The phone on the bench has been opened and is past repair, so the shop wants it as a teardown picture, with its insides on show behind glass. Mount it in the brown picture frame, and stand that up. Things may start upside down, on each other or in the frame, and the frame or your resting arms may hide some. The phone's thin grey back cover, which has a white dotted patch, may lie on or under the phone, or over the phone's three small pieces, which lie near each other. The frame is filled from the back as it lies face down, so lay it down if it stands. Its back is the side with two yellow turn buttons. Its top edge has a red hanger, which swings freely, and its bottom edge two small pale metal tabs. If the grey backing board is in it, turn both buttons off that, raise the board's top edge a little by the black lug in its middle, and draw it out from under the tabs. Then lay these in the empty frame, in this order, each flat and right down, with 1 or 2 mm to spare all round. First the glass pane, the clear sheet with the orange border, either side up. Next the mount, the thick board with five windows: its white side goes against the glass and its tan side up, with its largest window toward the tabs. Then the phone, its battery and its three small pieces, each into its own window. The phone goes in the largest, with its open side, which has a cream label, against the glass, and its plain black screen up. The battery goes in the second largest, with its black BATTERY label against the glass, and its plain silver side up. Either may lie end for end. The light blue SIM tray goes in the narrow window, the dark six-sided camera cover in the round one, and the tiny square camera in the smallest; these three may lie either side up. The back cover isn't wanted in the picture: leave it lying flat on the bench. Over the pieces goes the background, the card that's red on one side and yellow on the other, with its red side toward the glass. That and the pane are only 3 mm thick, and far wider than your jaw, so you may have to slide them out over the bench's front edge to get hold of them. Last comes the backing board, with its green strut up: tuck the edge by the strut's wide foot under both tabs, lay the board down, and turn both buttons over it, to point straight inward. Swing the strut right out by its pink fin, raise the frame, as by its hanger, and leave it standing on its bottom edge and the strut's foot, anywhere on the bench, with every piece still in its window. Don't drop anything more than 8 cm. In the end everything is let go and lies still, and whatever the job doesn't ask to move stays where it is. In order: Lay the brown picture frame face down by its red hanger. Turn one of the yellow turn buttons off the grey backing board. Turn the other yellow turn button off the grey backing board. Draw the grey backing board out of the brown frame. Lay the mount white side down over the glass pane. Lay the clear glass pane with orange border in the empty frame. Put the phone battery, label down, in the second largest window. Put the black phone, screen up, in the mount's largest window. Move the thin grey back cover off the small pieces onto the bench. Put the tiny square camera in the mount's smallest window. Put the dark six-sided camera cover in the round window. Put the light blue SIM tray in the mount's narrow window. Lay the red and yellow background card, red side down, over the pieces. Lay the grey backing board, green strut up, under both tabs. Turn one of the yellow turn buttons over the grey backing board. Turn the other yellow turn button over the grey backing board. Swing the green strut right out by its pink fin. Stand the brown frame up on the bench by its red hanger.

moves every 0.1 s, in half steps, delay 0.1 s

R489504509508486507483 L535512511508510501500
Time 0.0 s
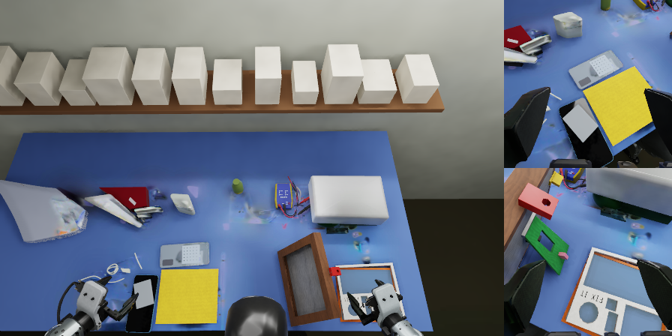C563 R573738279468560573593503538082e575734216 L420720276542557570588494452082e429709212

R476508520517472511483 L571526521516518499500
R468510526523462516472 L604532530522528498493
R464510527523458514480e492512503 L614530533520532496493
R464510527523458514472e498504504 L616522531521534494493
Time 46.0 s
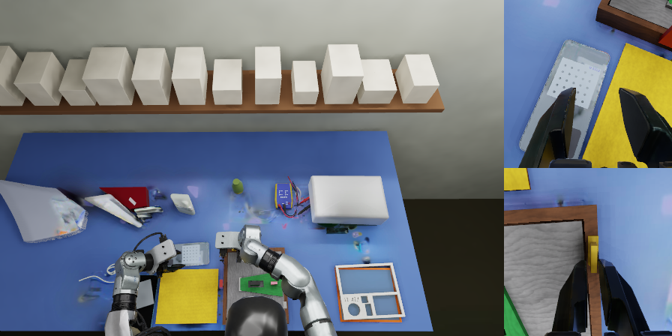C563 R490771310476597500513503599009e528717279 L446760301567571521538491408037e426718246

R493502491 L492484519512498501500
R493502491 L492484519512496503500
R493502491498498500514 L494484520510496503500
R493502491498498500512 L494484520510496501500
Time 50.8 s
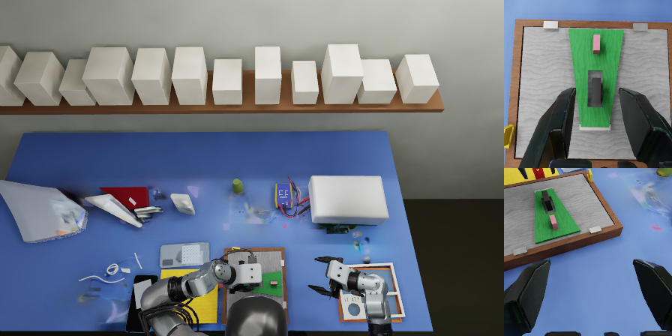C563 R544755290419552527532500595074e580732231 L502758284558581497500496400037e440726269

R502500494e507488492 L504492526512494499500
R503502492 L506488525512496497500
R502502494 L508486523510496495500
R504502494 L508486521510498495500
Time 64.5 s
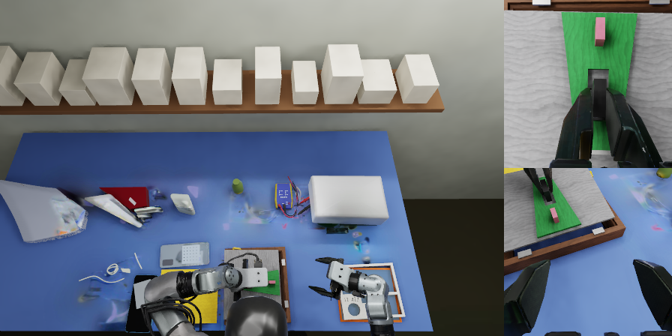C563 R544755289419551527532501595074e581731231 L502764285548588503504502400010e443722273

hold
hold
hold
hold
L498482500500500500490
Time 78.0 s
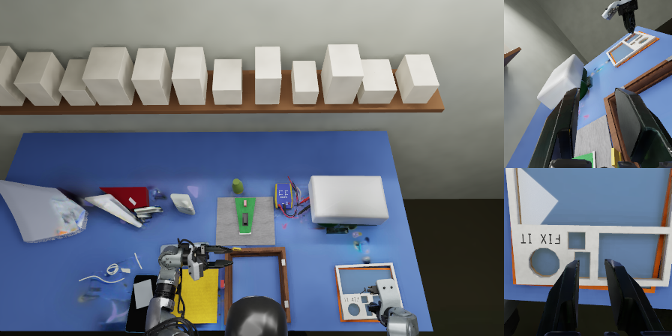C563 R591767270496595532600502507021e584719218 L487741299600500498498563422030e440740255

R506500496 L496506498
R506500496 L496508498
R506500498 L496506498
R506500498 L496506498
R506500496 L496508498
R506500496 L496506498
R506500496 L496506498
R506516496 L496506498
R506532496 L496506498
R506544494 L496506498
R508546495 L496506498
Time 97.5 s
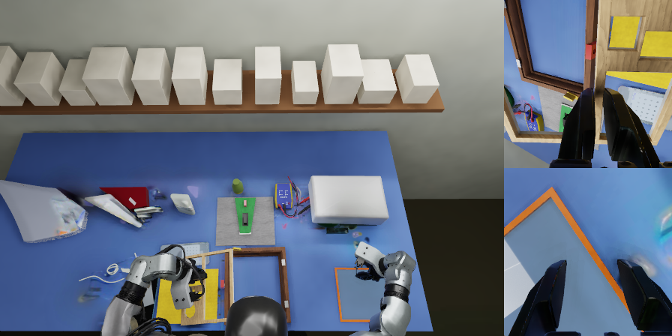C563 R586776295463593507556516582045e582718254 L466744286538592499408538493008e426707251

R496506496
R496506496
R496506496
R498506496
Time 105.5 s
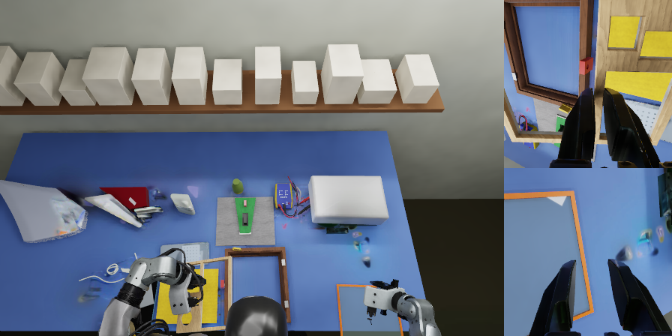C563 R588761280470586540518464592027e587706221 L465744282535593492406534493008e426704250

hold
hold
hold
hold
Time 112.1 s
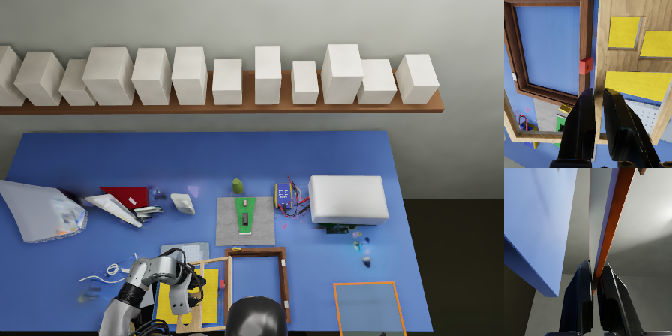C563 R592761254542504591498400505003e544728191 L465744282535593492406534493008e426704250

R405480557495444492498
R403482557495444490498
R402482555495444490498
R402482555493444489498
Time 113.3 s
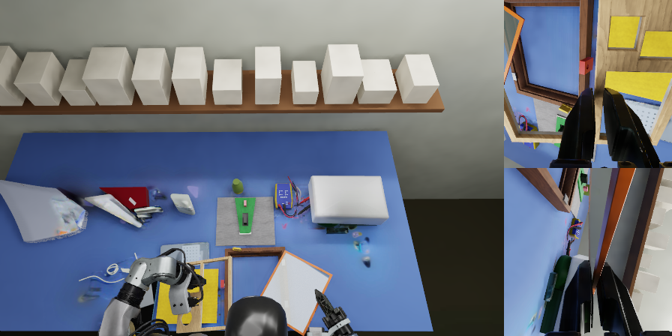C563 R543754282447520582473404506003e566729201 L465744282535593492406534493008e426704250

R404480549492448497498
R404480547490448497498
R410488543490448497498
R415492540488448497498
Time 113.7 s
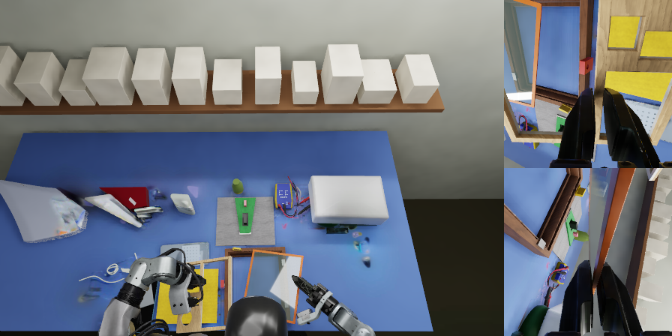C563 R526751291424526559467406499003e575734219 L465744282535593492406534493008e426704250

R438518525490468499498
R457538513492486501498
R480534504
R487508509
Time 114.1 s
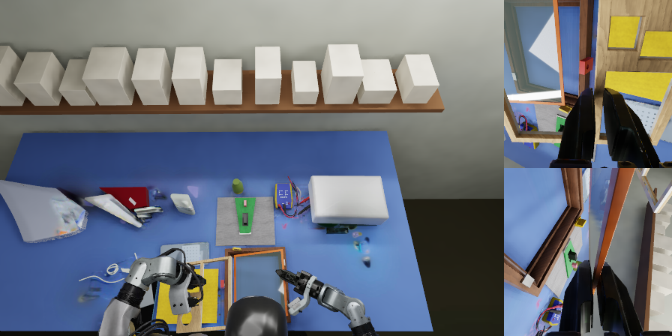C563 R518757292417532546465406502003e577736231 L465744282535593492406534493008e426704250

R493488512508500505498
R493482512508500505498
R495482512508502505498
R495482512508500505498
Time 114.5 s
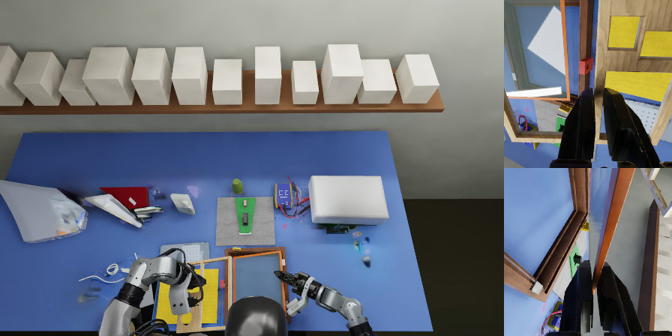C563 R517758292417532546465406502003e576737231 L465744282535593492406534493008e426704250

R495482512508500505498
R495482512508500505498
R495482512508500505498
R495482512506500504498
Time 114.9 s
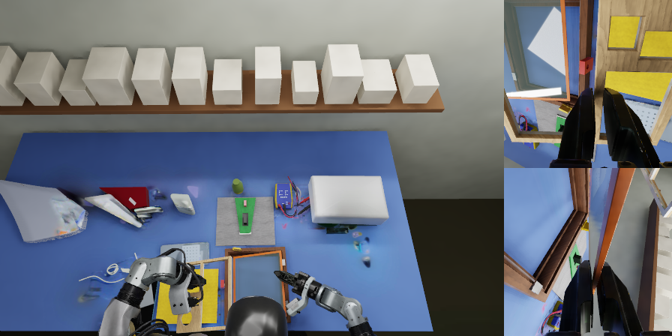C563 R517758292417532546465406501003e576737231 L465744282535593492406534493008e426704250

R495482512506500504498
R495480512506500504498
R495480510506500504498
R495480510506500506498
R495480510508500507498
R493490512508502507498
R491500513506502506498
R491510513506502504498
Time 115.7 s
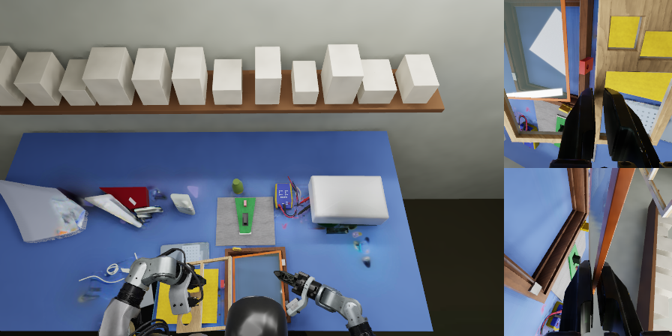C563 R517759292417531546466406501003e575738231 L465744282535593492406534493008e426704250

R491512513506502504498
R491500513508502505498
R493492513508502505498
R493484513508500505498
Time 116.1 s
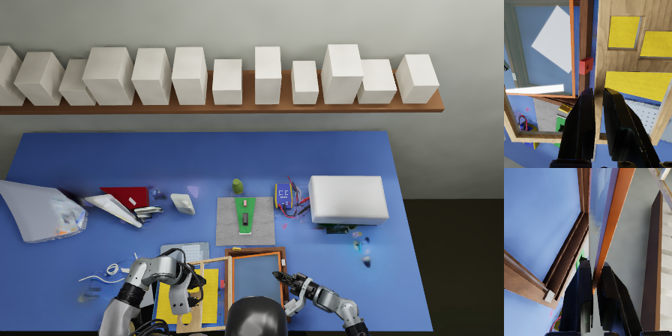C563 R516763293417531547466406502003e574739231 L465744282535593492406534493008e426704250

R493482512506500504498
R495482512506500504498
R495480512506500504498
R493480512506500504498
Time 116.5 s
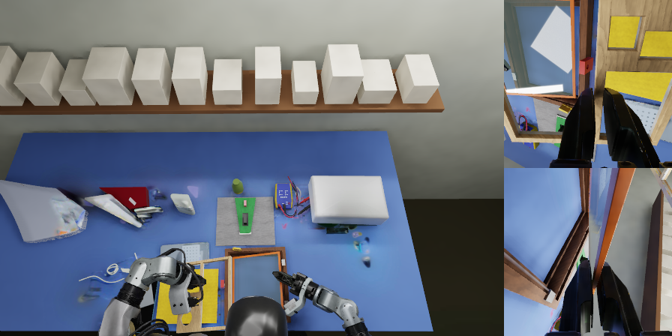C563 R516763293417531547466406502003e574739231 L465744282535593492406534493008e426704250

R493480512506500504498
R493480512508500507498
R493478512508500507498
R493478512508500507498
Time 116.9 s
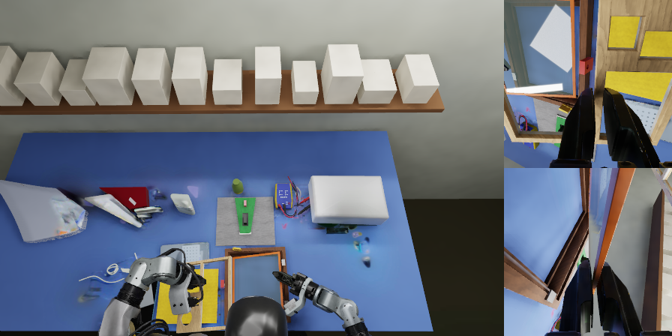C563 R516763293417531547466406502003e574739231 L465744282535593492406534493008e426704250

R495480512508500505498
R495480512508500505498
R495480512508500505498
R495480512508500505498
R495482512508500505498
R495484510506500504498
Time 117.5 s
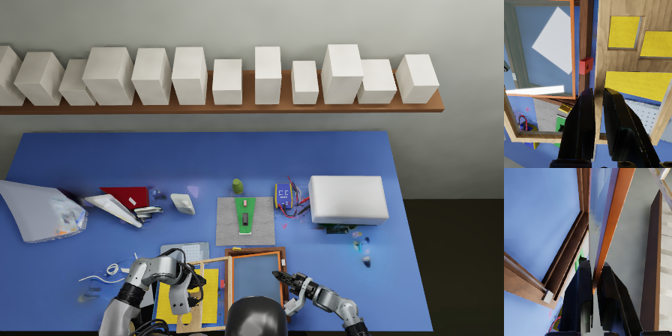C563 R516762293417530547467406501003e574739232 L465744282535593492406534493008e426704250

R497490508
R498492506
R498492506
R498492504
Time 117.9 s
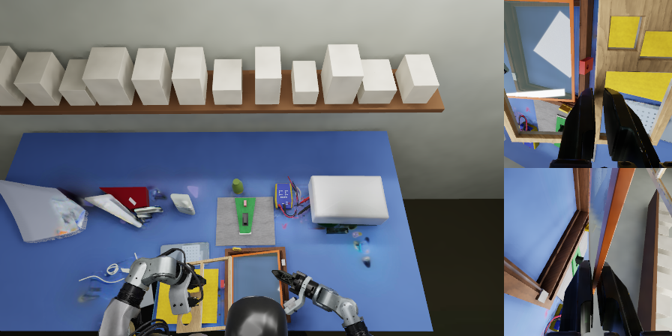C563 R516761294417529547467406500003e574739232 L465744282535593492406534493008e426704250

R498492504
R498492506
R498492506
R498494504
R498494504
R498494504
R498494504
R498494504
R498494504
R500494504
R500494504
R500496504
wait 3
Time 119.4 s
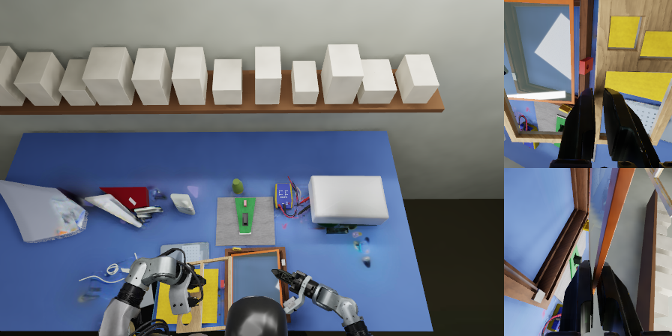C563 R516761294417528547468405499003e574740232 L465744282535593492406534493008e426704250

hold
R500504502
R498512502
R498518502
R498522500
R500520500
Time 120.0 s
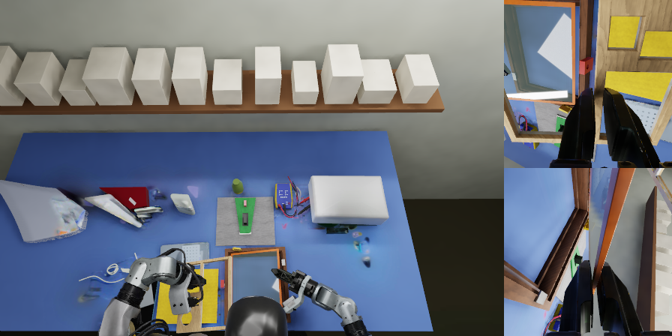C563 R516762295416527548469405499003e573740233 L465744282535593492406534493008e426704250

R498520498
R498514498
R500510498
R502508500
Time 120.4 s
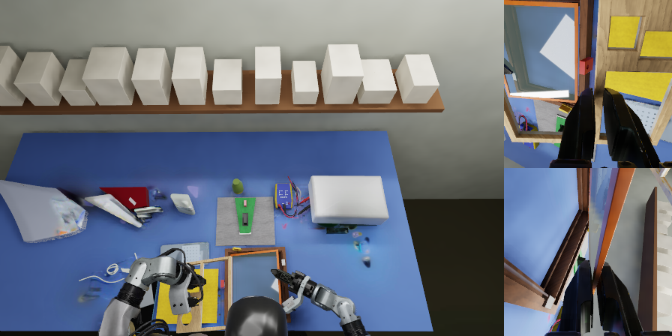C563 R515764295416527547469405499003e573741233 L465744282535593492406534493008e426704250

R502506500
R500506500
R500506500
R500506498
R502506498
R502506500
R500506498
R502506498
R502506500
R500506498
R502506498
R502506500
R502510498
R504514496
R504518496
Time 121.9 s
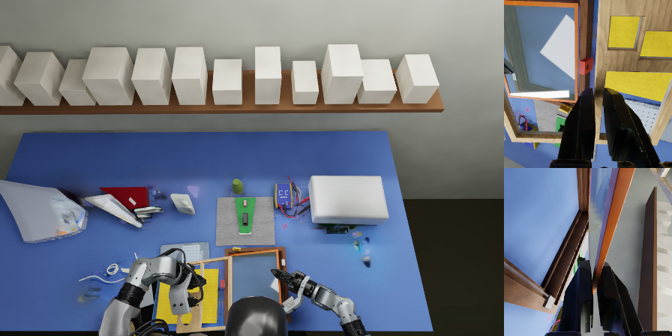C563 R515764295416526547470405499003e572741233 L465744282535593492406534493008e426704250

R504522496
R502518496
R500510496
R500508496
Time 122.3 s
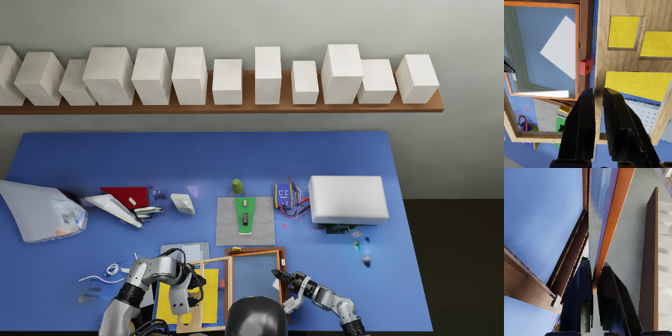C563 R516766295416527548469405498003e572741233 L465744282535593492406534493008e426704250

R500508496
R500508496
R500510496
R500508496
R500508496
R500508496
R500508496
R500508496
R498508496
R498506496
R498504496
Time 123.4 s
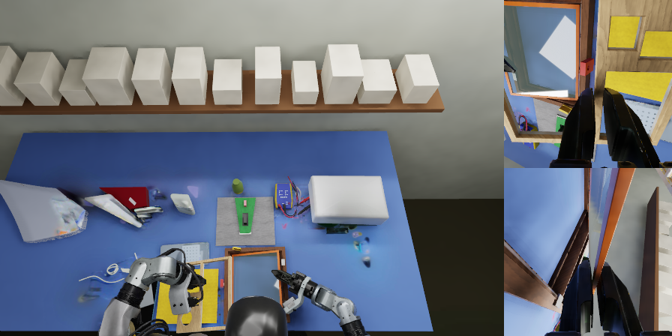C563 R516766295416527548468405499003e572741233 L465744282535593492406534493008e426704250

R500504498
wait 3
R496502498500502498498
R492502497
R492498499500502498514
R494494500500500500509
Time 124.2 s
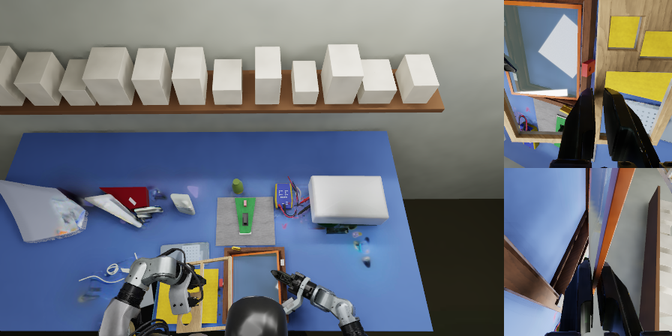C563 R515766294417527549468405499005e572741232 L465744282535593492406534493008e426704250

R494490500500500500516
R494484500500500502510
R496488500501500486506
R500494500500500470500
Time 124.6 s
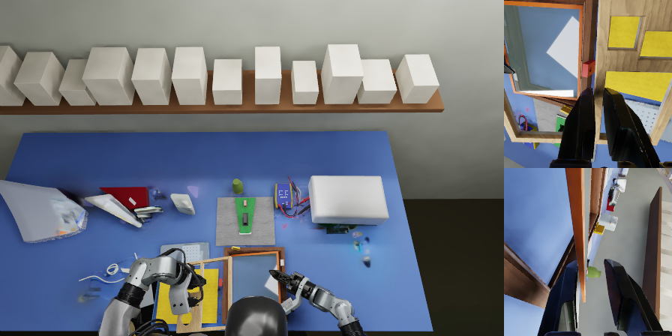C563 R514766294418530548465406500021e572741232 L465744282535593492406534493008e426704250

R502498500503500458500
R504500500504500454500
R506500502504500454500
R506502502502500454500
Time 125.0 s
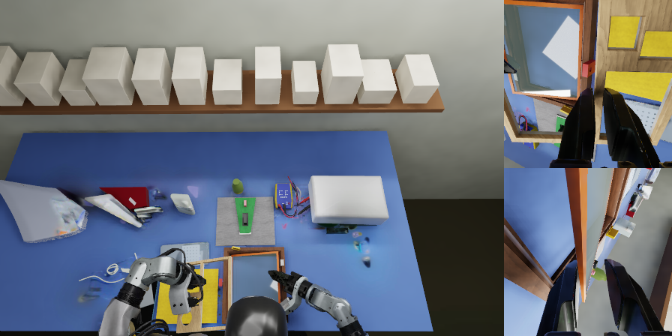C563 R515767294428550548442419499021e573741234 L465744282535593492406534493008e426704250

R508504503502500454500
R508504501502500454500
R512502499501500466500
R516500499502500480500
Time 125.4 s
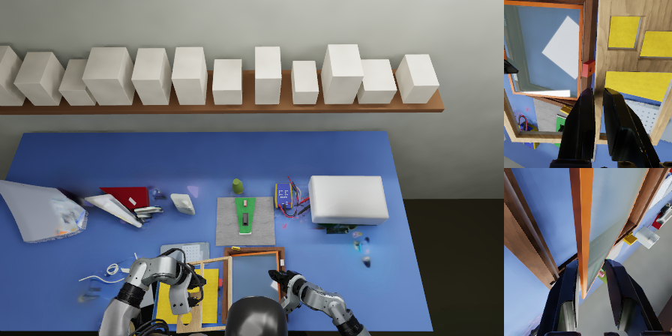C563 R517767294443567549423436498021e573740237 L465744282535593492406534493008e426704250

R524500500501500490500
R526500502
R532484502
R536470503
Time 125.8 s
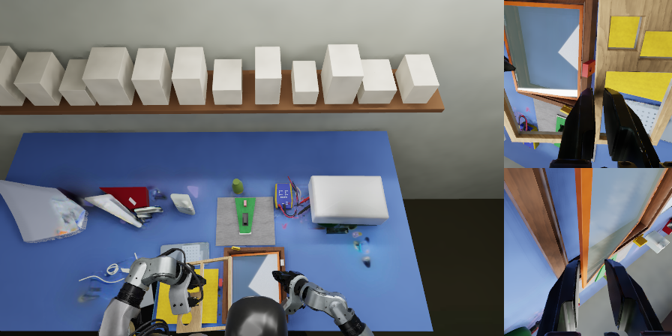C563 R521768294446569548420440498021e576737238 L465744282535593492406534493008e426704250

R542450503
R544440503
R530454504
R516474503
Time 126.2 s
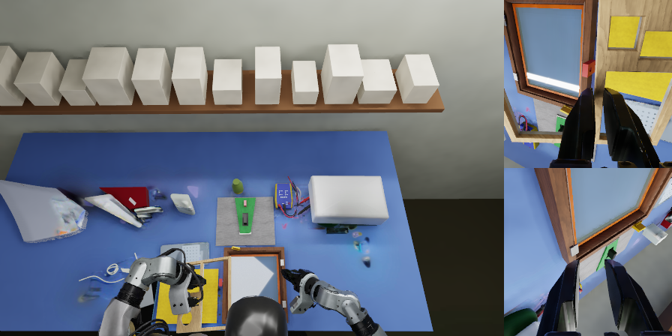C563 R527760294446569548420439497021e580732237 L465744282535593492406534493008e426704250

R506492502
R506496502
R508498503
R508498503
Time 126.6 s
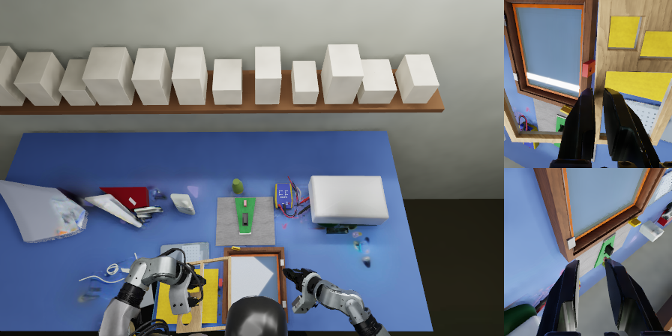C563 R527759294445568548421439497021e581730237 L465744282535593492406534493008e426704250

R508498505
R508498505
R508498503
R506498504
R508498505
R508498505
R508498503
R530472500483522515519
R552446496465540533519
R563448485448550546524 L527510510501500508493
R558462478444548550514 L555522518503500516493
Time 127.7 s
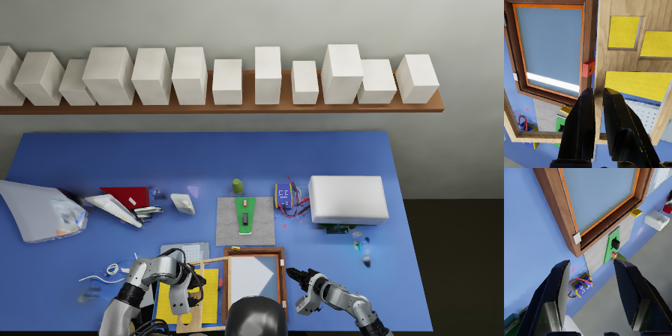C563 R533755291443569545432430522045e583727233 L466744282534594492406534493008e427706252

R552480482442546550518 L574532524502502524493
R549488490442548550512 L570536523502500528493
R542496499438548547517 L568536525502498528493e548526580
R538500507436548545511 L566536525502498528493e556516579
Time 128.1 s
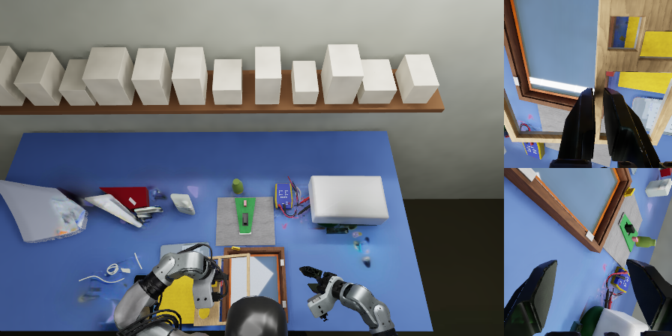C563 R540754287435566538466430563067e585723228 L480749287523597493403523496008e433713264

R525504510435546543508 L566538525502498530493
R517508509430544545500 L569540521500498528493
R511508511430542547500 L560536527504496528493
R509508511428542547500 L554536528504496528493
